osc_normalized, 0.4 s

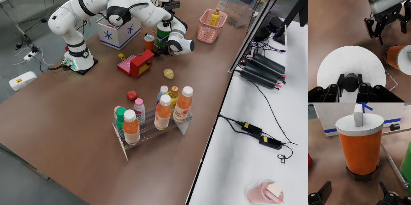R 390 -153 33, -82 11 -56, 19 98 -8, 84. L 395 15 187, 11 -8 -99, -58 -82 0, 28. Camera 867 -1152 877, -24 54 -81, 88 47 5

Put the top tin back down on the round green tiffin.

[-0.002, 0.002, -0.005, 0.005, 0.010, -0.005, -0.92, -0.002, -0.003, 0.001, 0.000, 0.000, 0.000, 1.00]
